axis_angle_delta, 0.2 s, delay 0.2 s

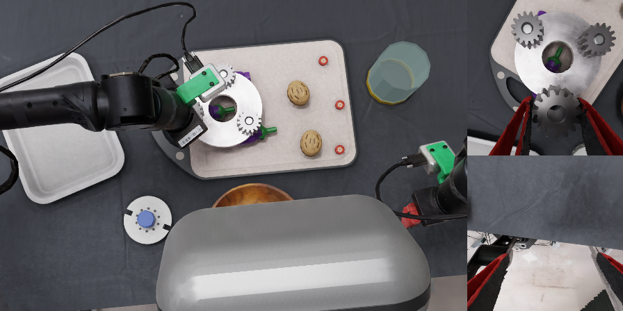R 173 -276 155, -21 1 -98, 13 -99 -3, 91. L 389 82 118, 15 -30 -94, -88 -48 1, 42. Camera 154 39 1038, 17 -2 -99, -12 -99 0

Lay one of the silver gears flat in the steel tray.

left position: 3.2 10.7 -1.8; rotation: 0.20 -0.96 -0.21 0.5; gripper: 3.0
